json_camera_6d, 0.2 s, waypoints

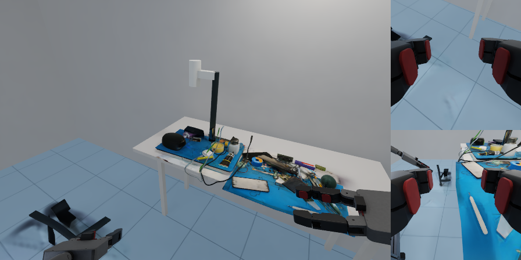R 382 272 684, -83 6 55, 49 -38 78, 106. L -431 501 894, -2 26 96, 100 2 1, 106. Base. Camera 612, 2 -90 -44
{"right": {"position": [0.382, 0.272, 0.684], "rotation": [-0.256, -0.922, -0.292, 0.488, -0.384, 0.784], "gripper": 0.106}, "left": {"position": [-0.431, 0.501, 0.894], "rotation": [0.011, -0.965, 0.262, 1.000, 0.016, 0.014], "gripper": 0.106}, "base": [0.000, 0.000, 0.000]}

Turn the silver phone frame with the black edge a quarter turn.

{"right": {"position": [0.382, 0.271, 0.685], "rotation": [-0.249, -0.924, -0.289, 0.501, -0.378, 0.778], "gripper": 0.106}, "left": {"position": [-0.431, 0.500, 0.894], "rotation": [0.011, -0.964, 0.265, 1.000, 0.016, 0.014], "gripper": 0.106}, "base": [0.009, -0.003, 0.017]}
